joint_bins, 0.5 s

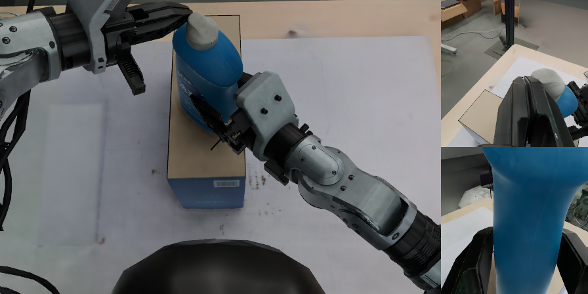R joints -49 -38 36 -15 51 21 -5, 351 25 246, 68 71 -15, 72 -69 0, 45. L joints -82 61 -30 6 -68 49 -34, 374 55 361, 47 -83 -31, -87 -50 1, 0. Camera 80 10 784, 34 1 -94, 2 -100 0

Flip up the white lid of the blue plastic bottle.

128 128 128 128 128 128 128 2 125 125 135 112 109 143 154 0
